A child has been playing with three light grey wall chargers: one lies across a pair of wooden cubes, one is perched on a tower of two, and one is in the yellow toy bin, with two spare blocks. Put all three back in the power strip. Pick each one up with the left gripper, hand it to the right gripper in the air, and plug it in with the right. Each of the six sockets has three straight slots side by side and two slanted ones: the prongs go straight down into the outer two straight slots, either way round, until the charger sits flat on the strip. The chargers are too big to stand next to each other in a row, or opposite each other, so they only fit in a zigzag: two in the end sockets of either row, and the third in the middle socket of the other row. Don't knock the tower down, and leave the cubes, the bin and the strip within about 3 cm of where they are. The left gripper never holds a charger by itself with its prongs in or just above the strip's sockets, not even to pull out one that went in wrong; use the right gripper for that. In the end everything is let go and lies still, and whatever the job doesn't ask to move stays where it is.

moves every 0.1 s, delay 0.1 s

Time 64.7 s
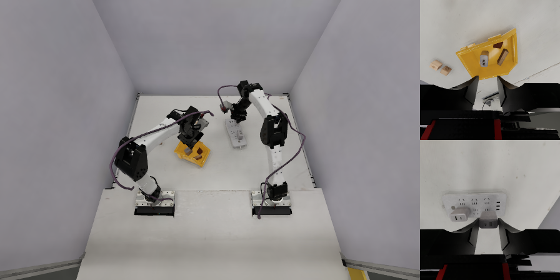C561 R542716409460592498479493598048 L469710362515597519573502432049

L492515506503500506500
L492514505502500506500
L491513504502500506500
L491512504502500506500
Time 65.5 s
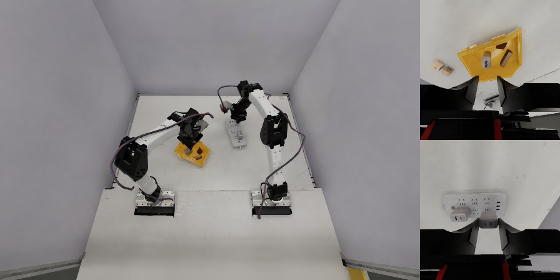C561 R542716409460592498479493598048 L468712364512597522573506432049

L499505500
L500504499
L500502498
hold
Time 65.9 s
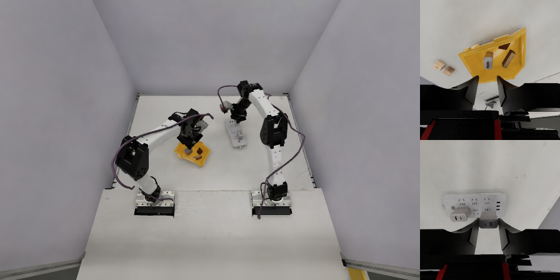C561 R542716409460592498479493598048 L467714364510597522573508432049

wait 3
R497501500501499499490
R495502498501499498490
R495503498
R495505497500500497490
R498508497
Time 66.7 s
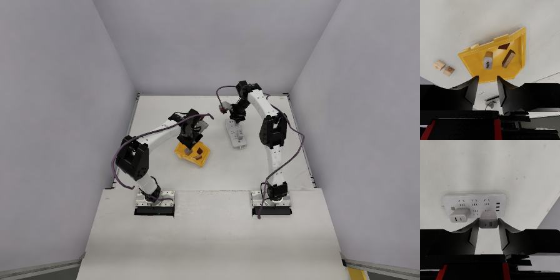C561 R540716409461592498478493597048 L467714364510597522573508432049

R501511497498501498490
R502511497497501499490
R502510497497501499490
R502509497497501499490
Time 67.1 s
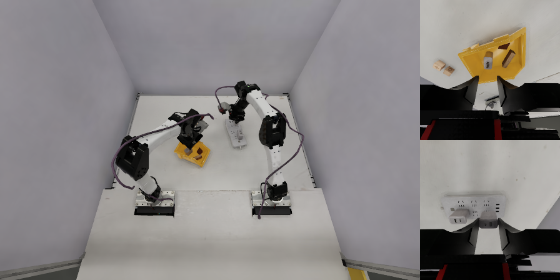C561 R540717409462593498477493597048 L467714364510597522573508432049

R502506497
R502503497
R502502497
R502502497
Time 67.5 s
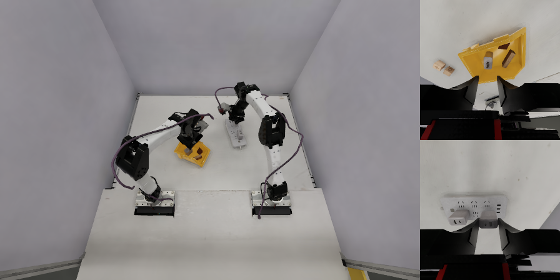C561 R540719409462593497477494597048 L467714364510597522573508432049

R502502497
R502502498
R502502498
R501501498
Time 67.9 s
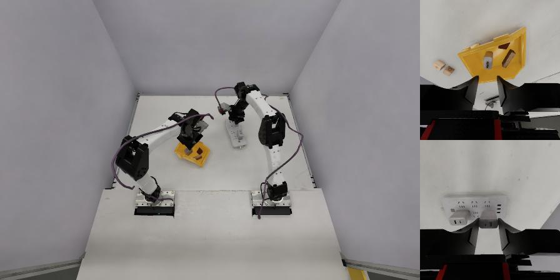C561 R540719409463593497478495597048 L467714364510597522573508432049

R501501498
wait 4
R501499500
R501499500500501500490
R501503499499501500490
R500507499498501499490
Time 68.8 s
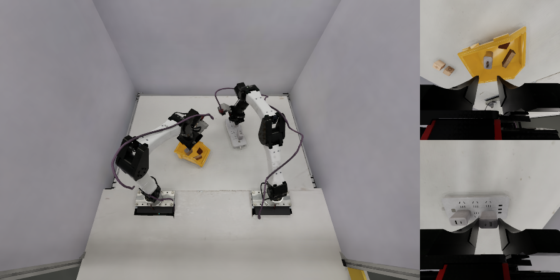C561 R540720408463593496478496597048 L467714364510597522573508432049

R500509499
R500510500
R501510500
R500508501
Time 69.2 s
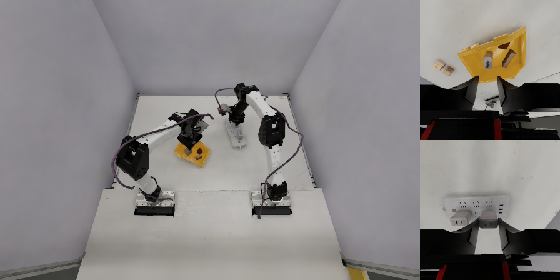C561 R540720408463593495479497598048 L467714364510597522573508432049

R498507507
R497507511
R497507511
R497507512
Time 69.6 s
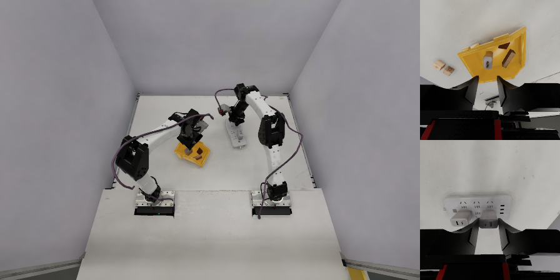C561 R540721408464593494479498598048 L467714364510597522573508432049

R497508511
R498508509
R498509506
R499509503
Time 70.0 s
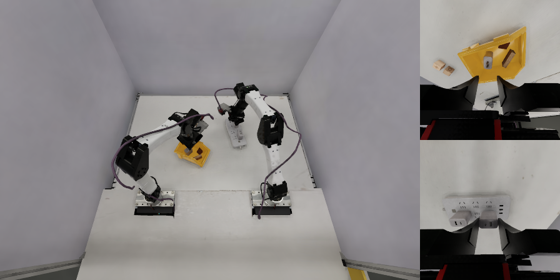C561 R540721408464593493480499598048 L467714364510597522573508432049

R500508500
R500508499
R500509500
R500508500
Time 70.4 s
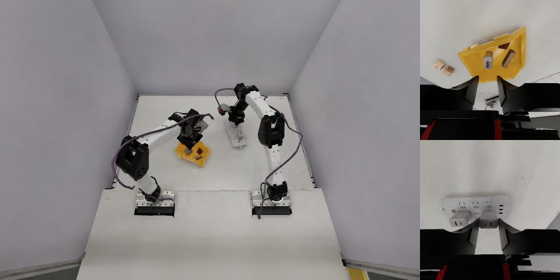C561 R540721408463593495480497598048 L467714364510597522573508432049

R500509501
R500509501
R500509500
R500508500
R500508500
R500508501
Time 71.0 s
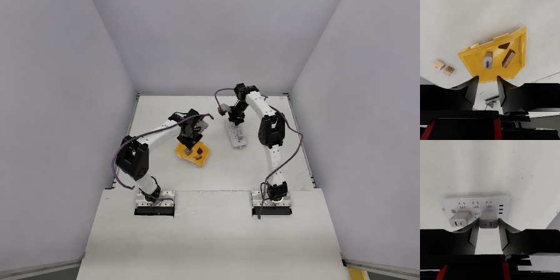C561 R540721408463593495480497598048 L467714364510597522573508432049

R500508501
R500508501
R500508500
R500508500
R500508500
R500508500
R500508500
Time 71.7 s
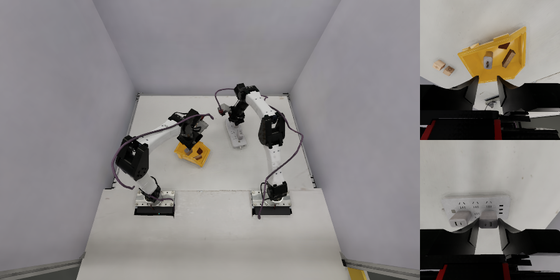C561 R540721408463593495480497598048 L467714364510597522573508432049

R499506506
R498504511
R498504514
R497504517
R497501513
R497490510504499502490
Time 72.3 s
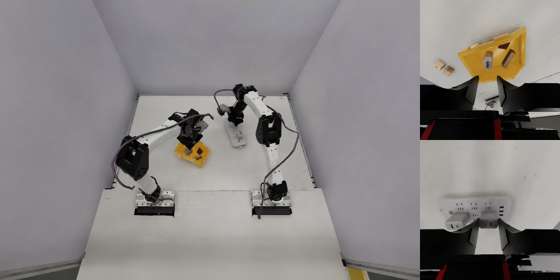C561 R540725410465593491480502598048 L467714364510597522573508432049

R497489509504499502490
R497489509504499502490
R498490505504499502490
R498490503505499502490
R498491500504499502490
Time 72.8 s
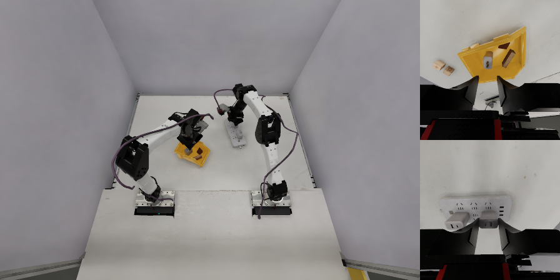C561 R540725410465593491480502598048 L467714364510597522573508432049

R499491498504499502490
R499492495503499502490
R499492493503499502490
R499492493
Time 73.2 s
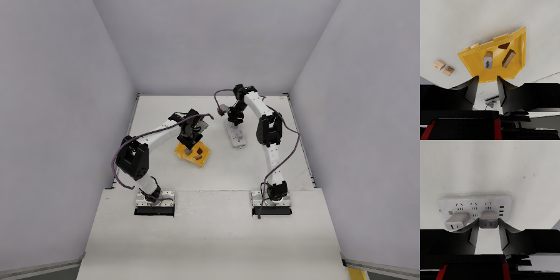C561 R540725410464593494480499598048 L467714364510597522573508432049

R499492494
R500492495
R500492495
R500492495
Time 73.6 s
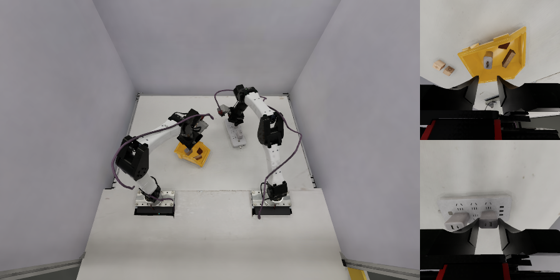C561 R540725409464593495480497598048 L467714364510597522573508432049

R499492495
R499493495
R499493495
R500493496
R500493497
R499493498
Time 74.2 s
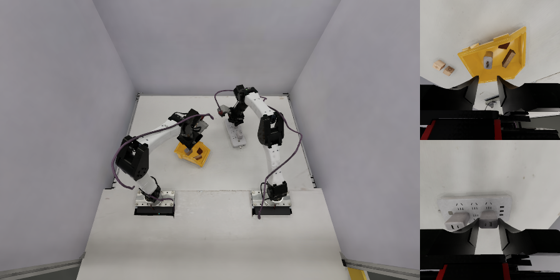C561 R540725409464593495479497598048 L467714364510597522573508432049

R499493497
R499494497
R499495498
R499498499
hold
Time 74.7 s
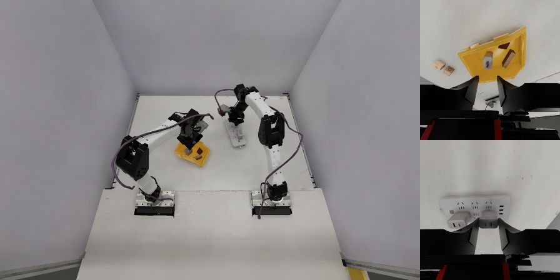C561 R540723409463593496479496598048 L467714364510597522573508432049

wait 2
L502503502
L503507504
R500502500 L506513506500502501500
R499503501499499500490 L508519508
R500505501 L507527508
R500507501499498502490 L504532507500502501500
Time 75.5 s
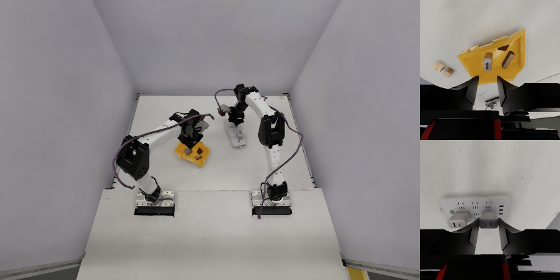C561 R540722409463593496479496598048 L468715365510597522572508431049

R501510503499499503490 L502533506
R500511503499498503490 L502530508
R500511503499498503490 L503523509
R500512503499498502490 L503521509
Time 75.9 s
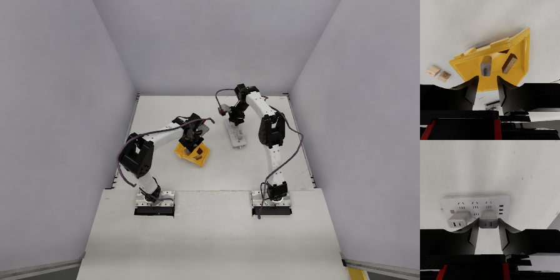C561 R540722408462592495479497598048 L468723364510597521571508430049

R500513503 L501519508
R500514503499498502490 L500519507
R500515503499498502490 L499519506
R500515503 L499517506
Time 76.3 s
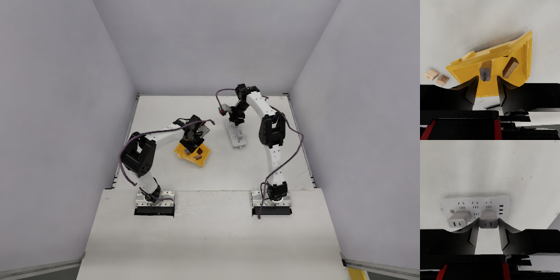C561 R540722408461592495479497598048 L469726365510597523571509430049

R500516503499498502490 L499516506
R500516503499498503490 L499517506
R501517503499498503490 L499517505
R500517502499498502490 L498515504
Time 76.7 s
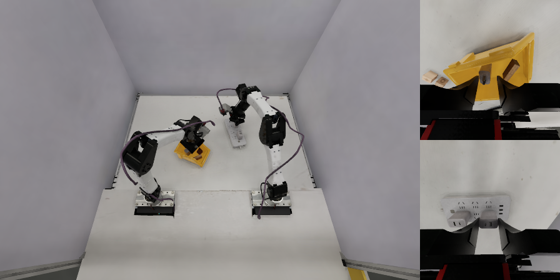C561 R541722408459591494479497598048 L469728366511597523571509430049

R500517501 L498513504
R500517501 L499510504
R500517501 L498510504
R500515502 L498510503
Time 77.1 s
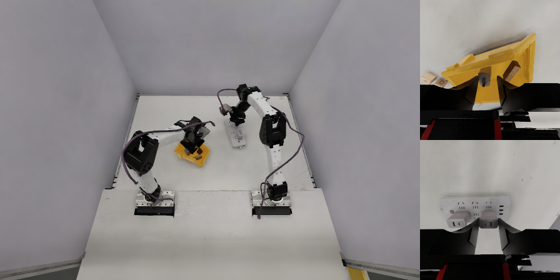C561 R541723408458591494478497598048 L469729366511597523571509430049

R500512502 L498510503
R501510502 L498509502
R501507502 L498505502
R501506502 L498501502
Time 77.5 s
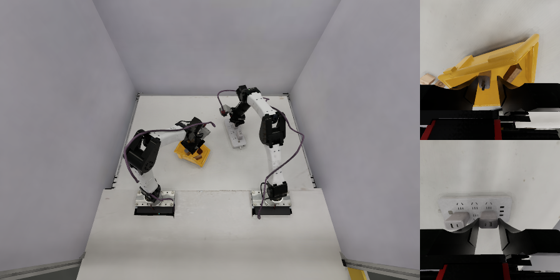C561 R540725408458590493477497597048 L469732366510597522570509429049

R501506502 L499499502
R501506502
R501505502
R501505502
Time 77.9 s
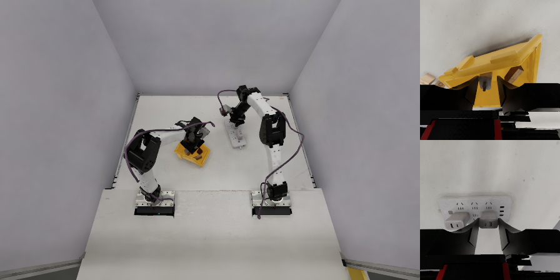C561 R541725408457590493477497597048 L468732366510597522571509430049

R501505502
R501505502
R501505502
R501505502
R501505502
R501503502500500499516
R501501502500500499516
R501501502500500499516 L500499500500500500460
R501494502 L500499500500500500460
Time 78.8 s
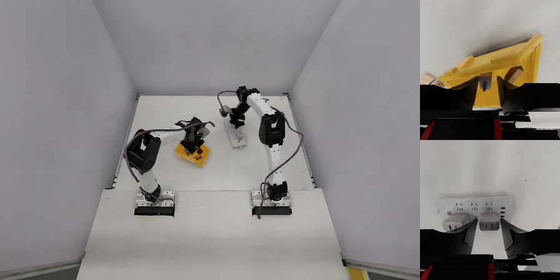C561 R541728408458590490477500597062 L468732366510597522571509430044

R500483504504500500500 L500499500500500500461
R500480504505500501500 L500499500500500500472
R500480504505501501500 L500499500500500500472
R500480504504501500500 L500499500500500500472
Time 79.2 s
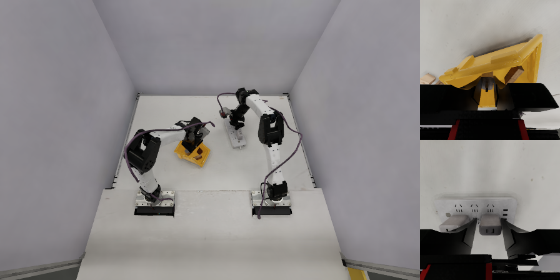C561 R541730408458590489477501597063 L468732367510597522571509430029

R500471503504501500500 L501490499
R500462503504501500500 L501481499
R499445502504501504500 L503461498
R497432500504502507500 L506441499
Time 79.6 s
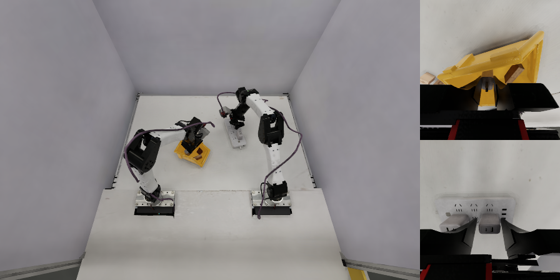C561 R541728408458590490477500597063 L468731366508598520570509430029

R496439494503503511507 L509432499502500498490
R496450488502504515507 L508432497502499497490
R495461485501505517505 L506440491
R495474489500504514500 L503462487
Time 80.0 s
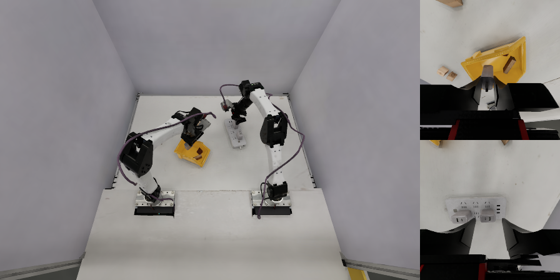C561 R540715408450586493479495598069 L470714369511596524571509430029

R490476494501505517500 L507472492494498493490
R487475494502505521500 L513477498491497486490
R486472489502506525500 L521477505490496478490
R486463491504507528500 L525480512489494475490
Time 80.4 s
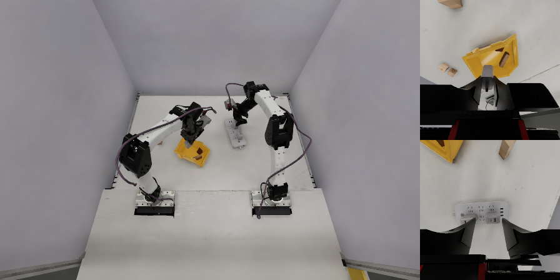C561 R539713403438578493483496598070 L472705368516597520572502430029

R484458495506508530500 L527488511487495474490
R482458496506507531500 L529491509485496473490
R481461495505507531500 L531489509486496472490
R481462495504506531500 L532485510487496471490
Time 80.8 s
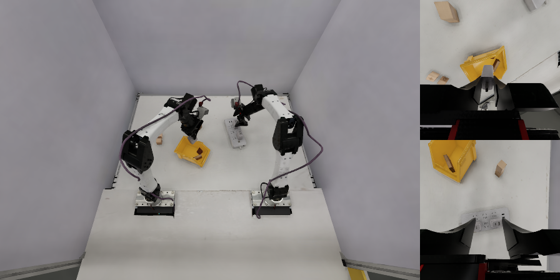C561 R536706398419559501494491599070 L477703373538592510574476437029

R482461496504506531500 L534482511487496470490
R483459497505505530500 L535481513488496469490
R485459498506505528500 L536480515488496469490
R486460499506504526500 L535479516489496468490
